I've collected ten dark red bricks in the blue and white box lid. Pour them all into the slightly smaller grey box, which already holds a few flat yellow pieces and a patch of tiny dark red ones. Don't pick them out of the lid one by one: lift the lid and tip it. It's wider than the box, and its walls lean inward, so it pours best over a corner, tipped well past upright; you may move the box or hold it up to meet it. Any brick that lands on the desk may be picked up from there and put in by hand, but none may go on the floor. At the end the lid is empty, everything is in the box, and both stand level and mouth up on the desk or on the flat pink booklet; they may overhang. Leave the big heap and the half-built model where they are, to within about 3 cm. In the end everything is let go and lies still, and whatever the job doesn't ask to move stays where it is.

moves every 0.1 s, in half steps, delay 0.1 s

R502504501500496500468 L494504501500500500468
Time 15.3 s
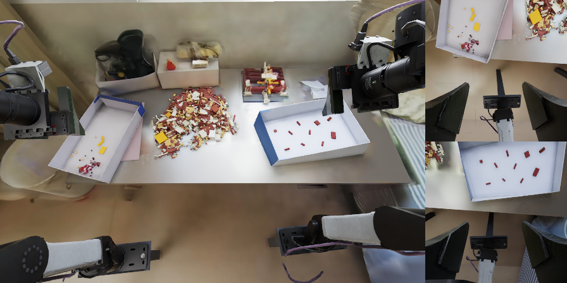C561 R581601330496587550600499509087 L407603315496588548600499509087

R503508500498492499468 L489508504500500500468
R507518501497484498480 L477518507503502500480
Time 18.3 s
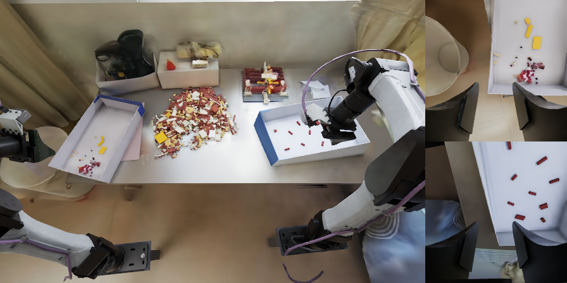C561 R595644333483598494493505600056 L355651327517576563598495480055

R497520475483478499500 L488498518512506497500
R496520476483480499500 L489498517511506499500
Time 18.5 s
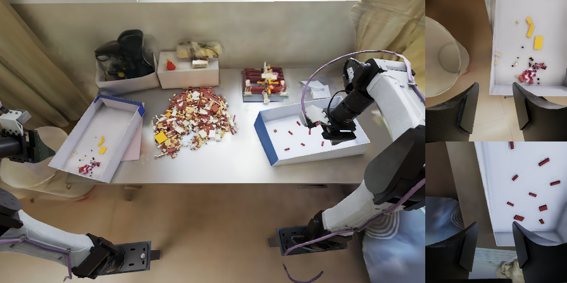C561 R595645332484598492490506599056 L355652327517575563598495480055

R495518478483482499500 L491496518511506499500
R495514478484486500500 L493490518511506499500
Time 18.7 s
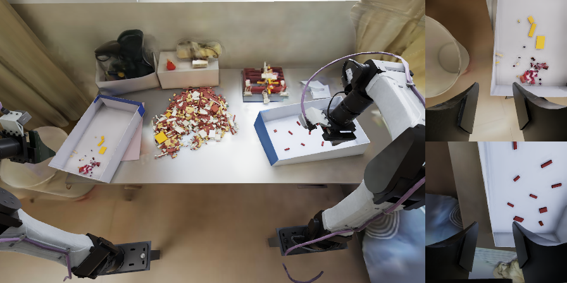C561 R595646332484598491486507599056 L354653327517575564598495480055

R493510477486490502500 L495490516511506499500
R493508477487492500500 L496490515511506496500
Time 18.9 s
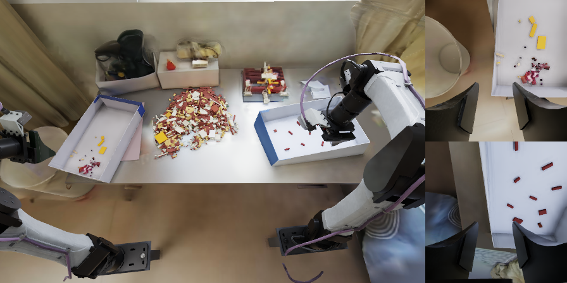C561 R595646332485598490484508598056 L354653327517575564598496480055

R493508477487494500500 L496488515511506496500
R493508477487494500500 L498488516511506496500
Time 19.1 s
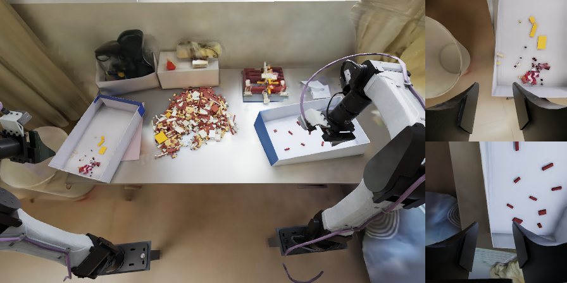C561 R595646332485598490484508598056 L354653327517575564598496480055

R495506478487494500500 L499488514510506497500
R493506477486494502500 L500486516510506497500
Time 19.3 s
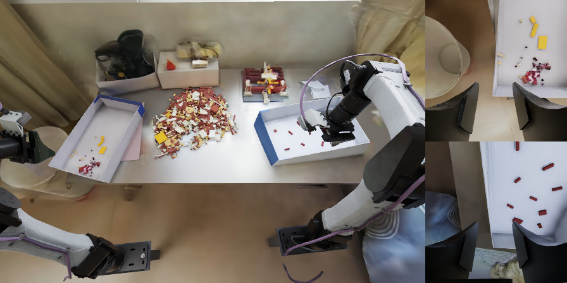C561 R595646332485598490484508598056 L353653328517575564598496480055

R493506477488494503500 L500486516510506497500
R493506477488494503500 L500488516510506497500
R493506477486496502500 L499486514510506497500
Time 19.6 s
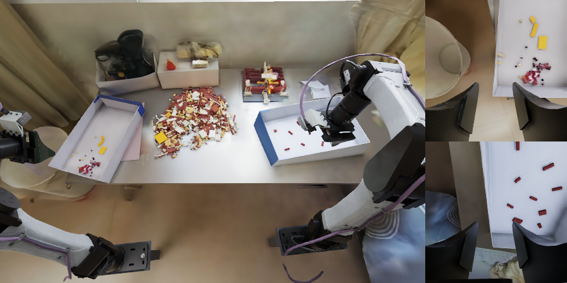C561 R595646332485598490483508598056 L353653328517575564598496480055

R493506477486496502500 L499486514510506497500
R493506477486496502500 L500486516510506497500
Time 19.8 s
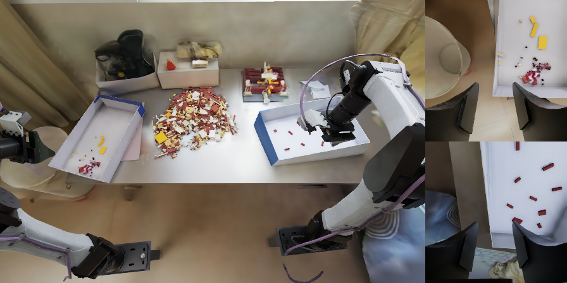C561 R595646332485598490483508598056 L353653328517575564598496479055

R493506477486496502500 L502488514510504497500
R493506477486496502500 L502488514511504496500
R494512475486496502500 L502494517511504496500
R495516471488496503500 L504502521509504495500
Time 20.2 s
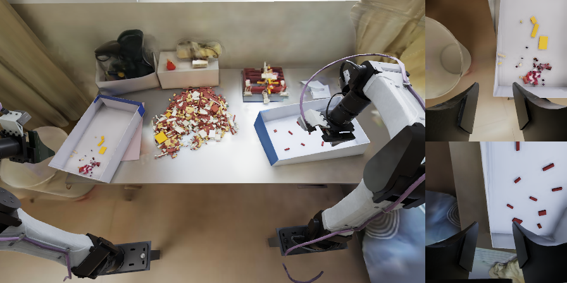C561 R595647332485598489483509598056 L353653328516575564598497479055

R496532466489496501500 L509522530509504495500
R497546465492498501500 L514544540508504493500
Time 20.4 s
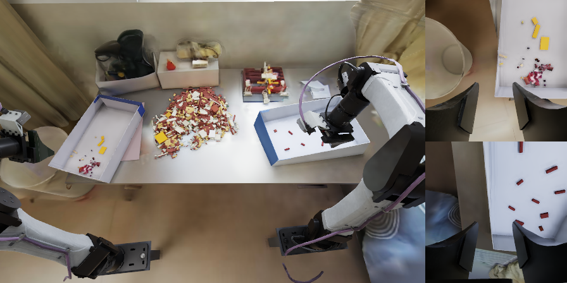C561 R595648331485598486482511598056 L352653328515574565598498479055

R498556473 L519562543506504492500
R500558484 L524570547505502491500
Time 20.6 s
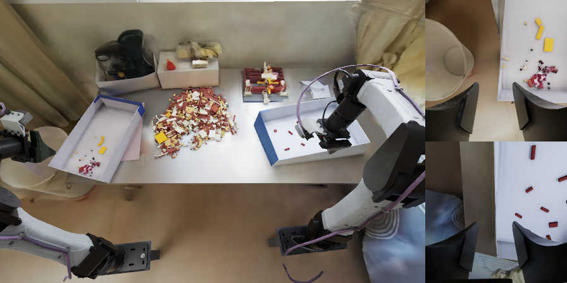C561 R594655326484597480482517597056 L353658331516574565598498479055

R501550496510498497500 L519560543506502492500
R500544503512498497500 L513550538507500495500
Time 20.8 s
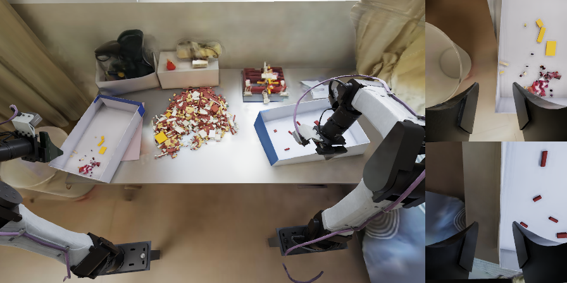C561 R594660324483596479482518597056 L354662333517574565597497478055

R501534508512498497500 L507538533505500497500
R500530510512498497500 L508534529505500497500
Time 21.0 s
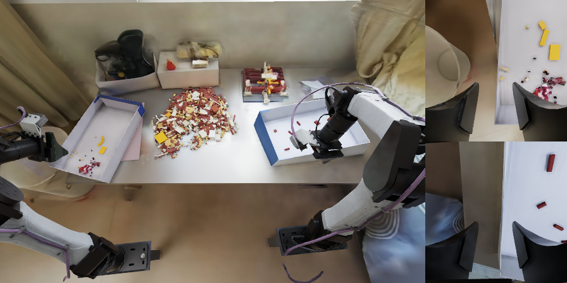C561 R594664323483596479482518597056 L355665335517574566597497478055

R498524509510498497500 L508532525
R498524506507498498500 L511532519
